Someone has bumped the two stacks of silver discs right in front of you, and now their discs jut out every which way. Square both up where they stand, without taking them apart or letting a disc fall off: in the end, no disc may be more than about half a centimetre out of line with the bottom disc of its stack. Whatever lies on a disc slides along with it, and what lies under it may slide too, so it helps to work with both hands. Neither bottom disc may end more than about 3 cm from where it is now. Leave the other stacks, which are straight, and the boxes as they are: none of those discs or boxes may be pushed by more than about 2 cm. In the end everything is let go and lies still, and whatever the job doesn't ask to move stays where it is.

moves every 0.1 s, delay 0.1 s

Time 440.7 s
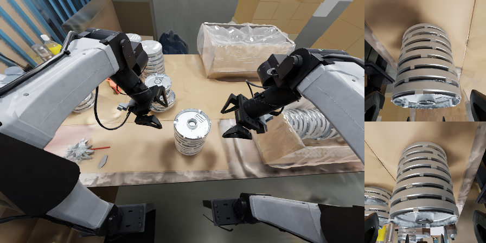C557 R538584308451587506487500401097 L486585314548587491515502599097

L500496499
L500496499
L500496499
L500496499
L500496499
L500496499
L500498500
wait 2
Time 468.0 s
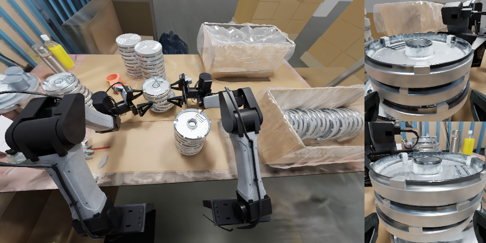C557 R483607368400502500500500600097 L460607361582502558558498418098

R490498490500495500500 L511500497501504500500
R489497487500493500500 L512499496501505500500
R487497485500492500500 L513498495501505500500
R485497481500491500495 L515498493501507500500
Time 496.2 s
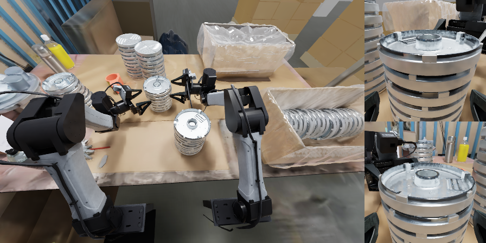C557 R488602370400502501501496600097 L457608363579502562562498421097

R498517503496502499500 L502498499
R498516503496502499500
R498516503496502499500
R498515503497502499500
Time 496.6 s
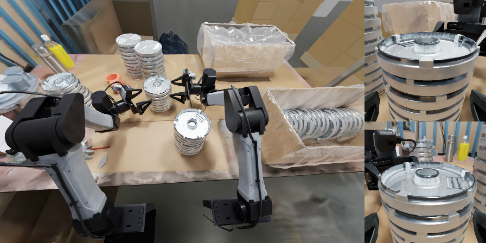C557 R488602370400502501501498600097 L457607363579502562562498421097

R498515503497502499500
R498515503497502499500
R498515503497502500500
R498514503498502500500
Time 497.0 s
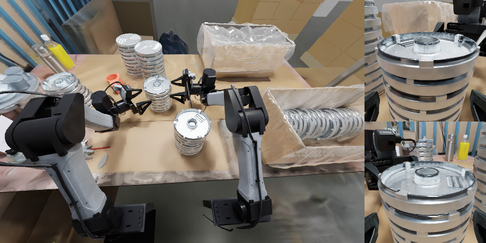C557 R488602370400502501501498600097 L457607363579502562562498421097

R498515503497502499500
R498517503496502499500
R498516503496502499500
R498515503497502499500
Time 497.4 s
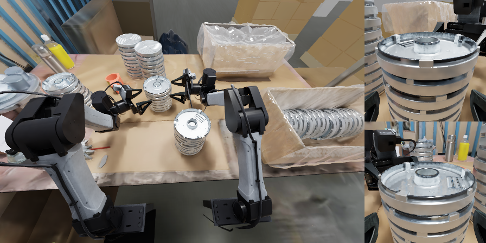C557 R488602370400502501501498600097 L457607363579502562562498421097

R498515503497502499500
R493516503497503497500 L506501503500499500500
R489517503497504495500 L512501506500498501500
R487513503501504496500 L514501506
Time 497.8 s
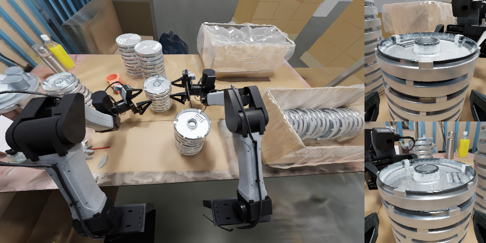C557 R488606371400505503503506600097 L459607363579502562562498421097

R485504502506503498500 L511501506
R486500498505500500500 L505501503500499500500
R489500496503499500500 L504501499499501500500
R491500497 L504502498
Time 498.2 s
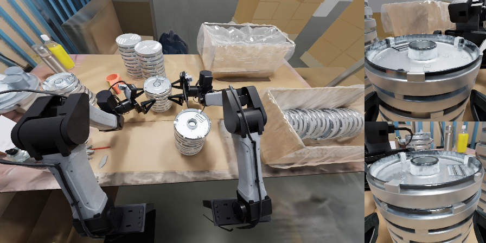C557 R485606370400506504504502600097 L462607364578502563563499422097

R491501497 L505502498
R486501491501496500500 L511501495500505500500
R480500485501493501500 L517501492500508500500
R482500486501493501494 L515501492500508500494
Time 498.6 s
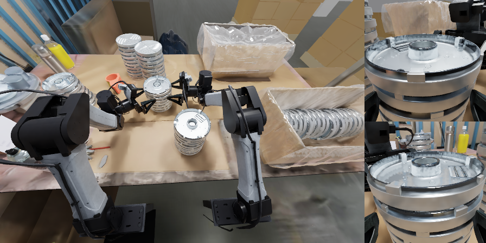C557 R485606370400506504504502600097 L462607364578502563563499422097

R484500486501494501494 L514501491500508500494
R486500486501493501486 L512501490500509500486
R488500485501492501489 L510501489500509500488
R492501489501494501493 L506502492500507500491
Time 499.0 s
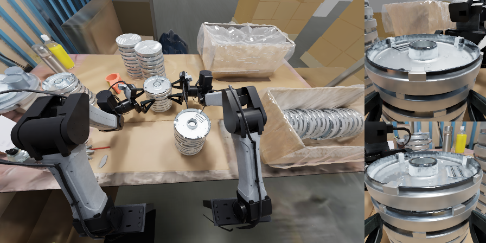C557 R486606371400506505505502600085 L461607364578502563563499422086

R494501493501496500500 L501502495499504500500
R503501498501498500500 L493502495499503500500
R511501503501500500500 L484502496499502500500
R514501503501500501516 L482503493499503500515
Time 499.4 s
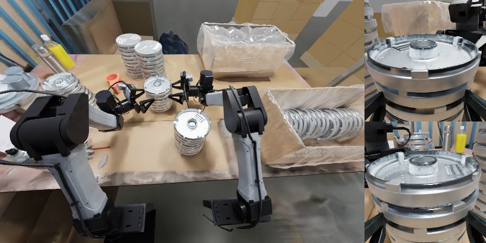C557 R486607371400506505505502600082 L461607364578502562562499422082

R514500502501499501516 L480502492500503500516
R519501502501500497508 L479505488497501504509
R521502502501500493500 L479508484494500507500
R522495503509500491500 L479505481496499511500
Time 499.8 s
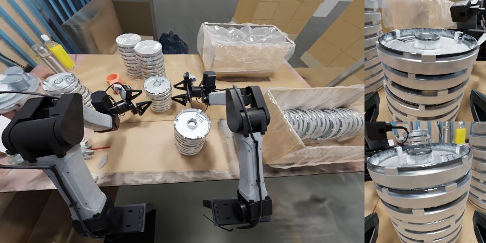C557 R492612371401512504506517598097 L456610361578509562563490423097

R522481507520499491500 L479501482500499514500
R518475510524499493500 L481500485503499513500
R514477511525500494500 L483500490506499511500
R508485509519500496500 L487502495505499508500
